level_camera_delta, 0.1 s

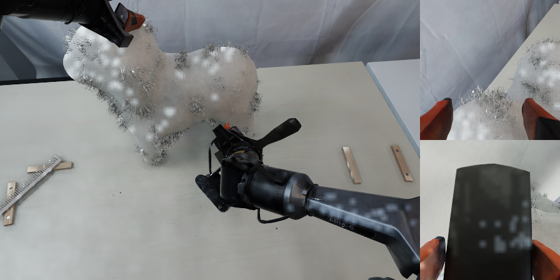R 90 550 338, 16 73 66, -64 -43 63, 68. L -135 296 461, 44 54 71, 69 30 -66, 59. Camera 701, 3 83 56, 100 -3 0

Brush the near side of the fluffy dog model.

R493485488490530539460 L500500500500500500501
